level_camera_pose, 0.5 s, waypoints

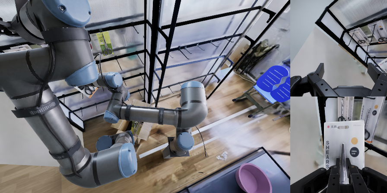R -405 551 470, -87 38 31, 32 -3 95, 14. L -404 216 360, -86 41 31, 51 65 57, 87. Camera 1709, 1 84 54, 100 -1 0
R399638368413538531532497595014 L399554340414541531551565557087

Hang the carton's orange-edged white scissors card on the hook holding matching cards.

R382622367415529544547507588000
